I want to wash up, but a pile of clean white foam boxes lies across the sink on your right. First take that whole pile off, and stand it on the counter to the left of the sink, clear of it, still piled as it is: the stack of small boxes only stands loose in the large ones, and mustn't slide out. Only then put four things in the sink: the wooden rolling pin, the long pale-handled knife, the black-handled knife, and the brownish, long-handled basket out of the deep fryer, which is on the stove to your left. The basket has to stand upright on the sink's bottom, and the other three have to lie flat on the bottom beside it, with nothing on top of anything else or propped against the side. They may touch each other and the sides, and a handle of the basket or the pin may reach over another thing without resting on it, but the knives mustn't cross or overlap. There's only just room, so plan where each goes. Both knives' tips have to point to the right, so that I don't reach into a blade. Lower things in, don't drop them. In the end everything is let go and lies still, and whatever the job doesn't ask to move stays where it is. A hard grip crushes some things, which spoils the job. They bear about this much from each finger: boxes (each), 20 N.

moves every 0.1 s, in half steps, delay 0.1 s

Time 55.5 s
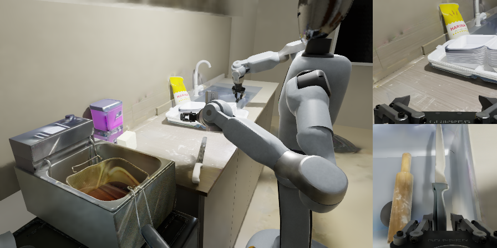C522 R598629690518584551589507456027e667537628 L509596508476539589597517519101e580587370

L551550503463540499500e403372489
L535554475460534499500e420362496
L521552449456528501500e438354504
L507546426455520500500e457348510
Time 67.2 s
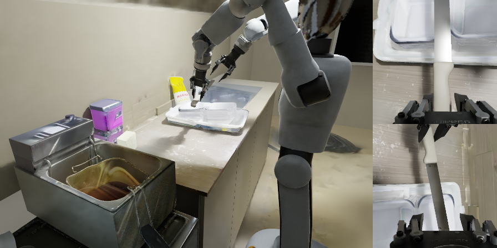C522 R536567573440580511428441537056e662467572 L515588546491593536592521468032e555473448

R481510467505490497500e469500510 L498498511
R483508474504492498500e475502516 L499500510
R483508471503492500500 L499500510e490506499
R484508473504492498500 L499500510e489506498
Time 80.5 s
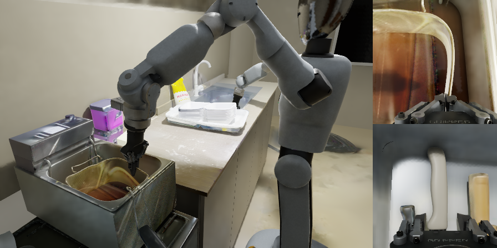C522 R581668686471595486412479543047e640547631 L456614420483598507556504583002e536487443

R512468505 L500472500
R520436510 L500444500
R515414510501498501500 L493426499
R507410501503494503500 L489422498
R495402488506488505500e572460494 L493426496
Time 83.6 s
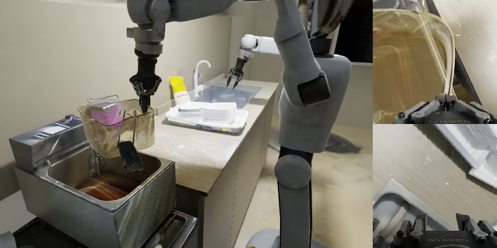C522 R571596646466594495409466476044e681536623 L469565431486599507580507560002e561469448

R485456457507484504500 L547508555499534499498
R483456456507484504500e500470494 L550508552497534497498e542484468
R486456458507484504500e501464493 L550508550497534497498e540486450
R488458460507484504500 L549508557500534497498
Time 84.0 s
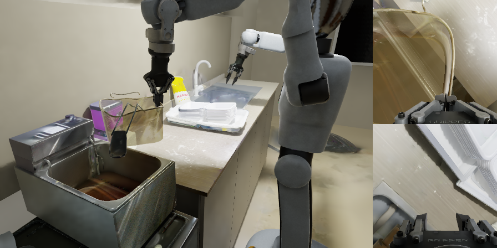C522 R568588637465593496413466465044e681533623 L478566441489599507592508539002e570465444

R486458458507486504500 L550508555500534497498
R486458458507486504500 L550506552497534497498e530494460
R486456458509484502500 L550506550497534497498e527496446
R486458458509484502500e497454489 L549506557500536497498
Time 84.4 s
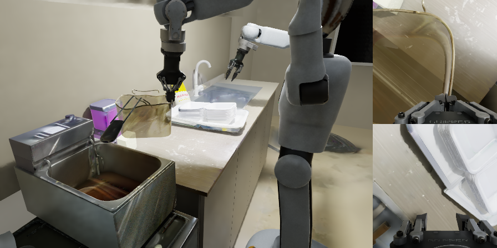C522 R566579629463593497418466455044e681527622 L488567451492599506599507515002e577464438

R486456458507486504500e498450485 L548508554497536497498
R489458461507486504500 L547506553496536499498e515502465
R486460461507484504500 L544506553497536500498e509504451
R486458458507484504495 L541506556500536497498
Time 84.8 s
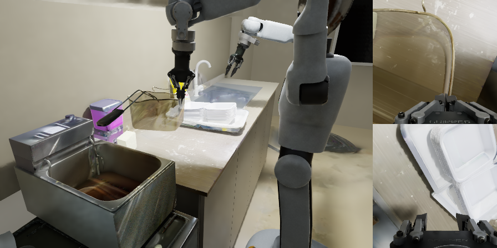C522 R563571620461592498424467444044e680519619 L497567460493600505599507489002e581463433

R486456458507486504495e493450481 L538506553499536499498
R485456457509484502500e493446478 L534504549497536500498e499504477
R488460460509484502500 L530504548496536502498e493506472
R485462457507486504500 L530506551499536501498
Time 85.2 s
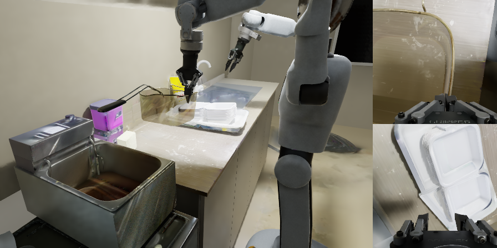C522 R560563612460591499431469435040e678510616 L504568470494600505593507464002e582464429

R483460456507484504500 L528504549499536501498
R482460454509482502500 L521504548497534503498
R482464454507484504500e489460479 L518504549496534504498e482506490
R480468453507484504500 L517506547497536503498e475508486
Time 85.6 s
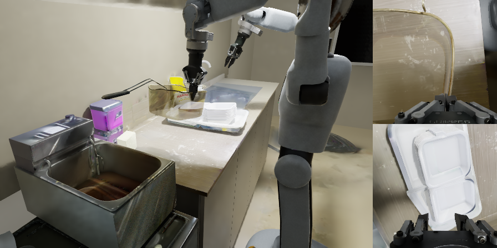C522 R557555603458591499440471426040e676504613 L508568479492600504581508442002e582464428

R483470453509484502500 L518508549499536501498
R479472449510482504500 L515506546497536503498
R477476447509480505500 L514506547497536503498
R477484447509480502500 L514506547497536503498e476506500
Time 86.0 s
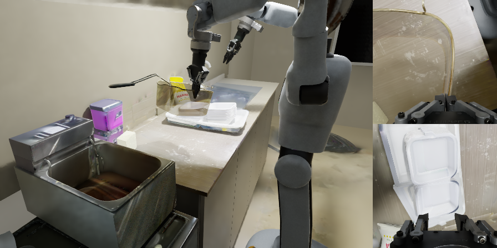C522 R552549593455589500450475417040e672497610 L511569488491599504563509423002e578465428

R474486448509482502500 L514506547497536503498e473508497
R473492446509482502500e466494505 L516504549497534503498
R474496448509480502500e462500512 L514504547499534504498
R473504446507480504500 L514504547499536504498
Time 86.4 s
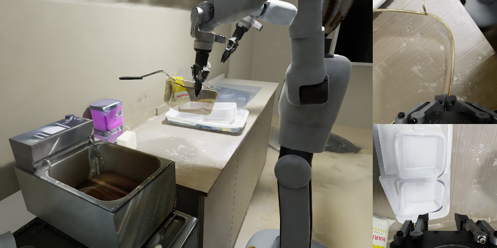C522 R547546583453588500462480410040e667493608 L513570497488599504542509409002e575465429

R471506445507482504500 L515504546497536503498e473508503
R473510446509482502500 L515506546497534503498e468510503
R470510446509482502500e456496504 L514504547499534504498
R473510452509482502500e455500508 L511502545499532504498
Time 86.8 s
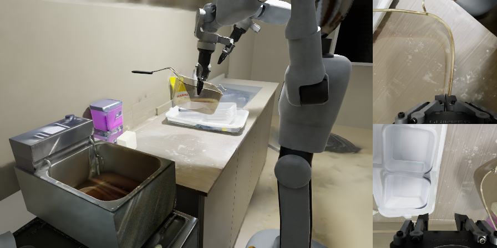C522 R541547572451587499474485405040e660491608 L515571505486599505517508402002e571466431

R478510459506484502500 L512502538499528501498
R484508464504488501500 L509502532499522501498e472510499
R492506479503494500500 L504500520500512500498e474512493
R493504483501494501500 L507500517501510499498
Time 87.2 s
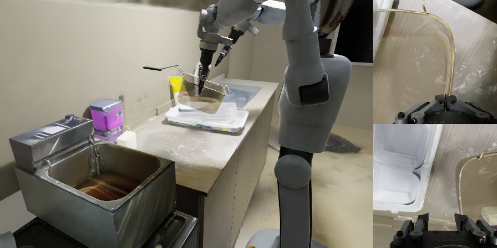C522 R537549565450586499483489402040e653490609 L516571511484599506500506400002e568467433

R491502484501494501500e481508507 L505500515501512501498
R492504482503494500500e478506507 L507500517501510501498
R491504484 L506502514500510500498
R491502486501496501500 L506502514499510501498e477510498
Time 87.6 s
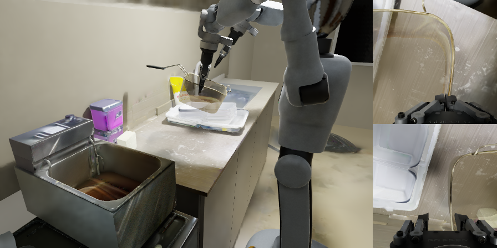C522 R535549562449586498487491401040e650491609 L517571514484598508493507400002e566468433

R492500488501494501500 L505500515500510500498e476512497
R494502486 L506500514501510499498
R495502490 L502500510
R497500495e489508506 L503500508
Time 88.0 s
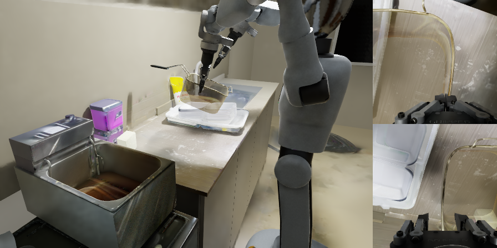C522 R534550559449586498490492401040e648490609 L517571516484598508486505401002e563469433

Re493510507 L502500504
L503498503
L503498503
L502500504
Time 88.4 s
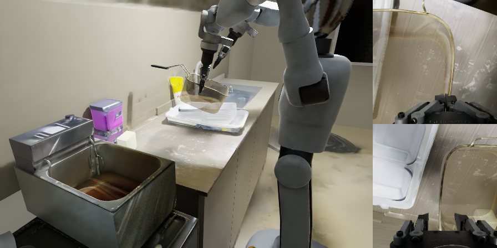C522 R533550559449586498490492401040e646491610 L517571516484598508486506401002e563469433

L501500501
hold
hold
hold
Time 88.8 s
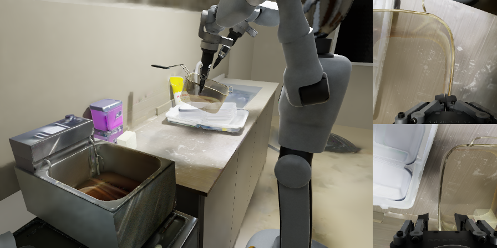C522 R533550559449586498490492401040e646491610 L517571517484598508486506401002e563469433

hold
R486522498
R470546497
R468560493
R474556493
R483540495
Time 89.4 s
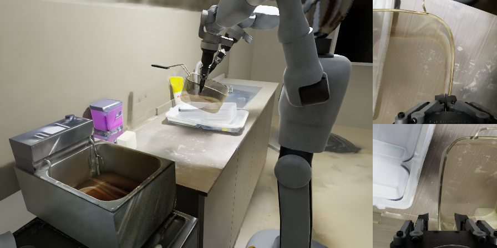C522 R527557558448585498490491401040e641493611 L518571517484598508486506401002e563469433

R486532498
R486528498
R489528498
R490522499
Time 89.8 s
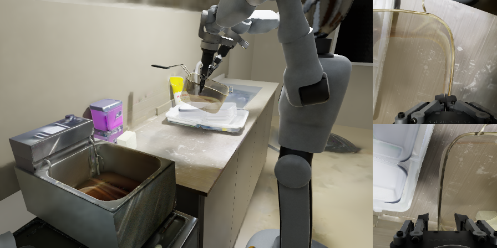C522 R524563558448586498490491401040e636494611 L518571517484598508485506401002e563469433

R493518499
R493516499
R493516499
R493518502
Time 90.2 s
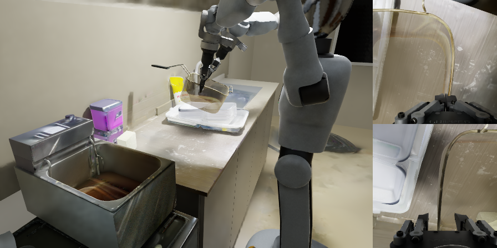C522 R522566558448586498490491401040e634495612 L518571517484598508485506401002e563469433

R493516502
R496512499
R499506499501500499461
R500504500503500500461
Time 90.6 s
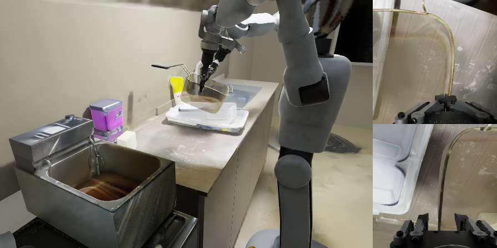C522 R521568558449586498490491401033e633496612 L518571517484598508485506401002e563469433

R500504500503500500474
R501504501501500499494
hold
hold
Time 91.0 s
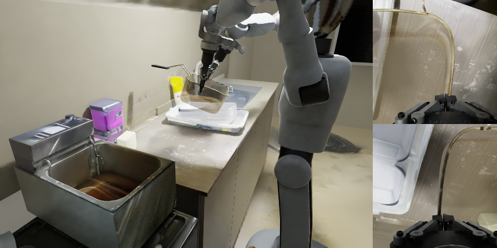C522 R521569557449586498490492401003e632495611 L518571516484598508485506401002e563469433

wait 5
L499500501500500500534
L499500501500500500534
R497494497 L501502499499500501526
R496492496 L501502499497500500509
R496492496
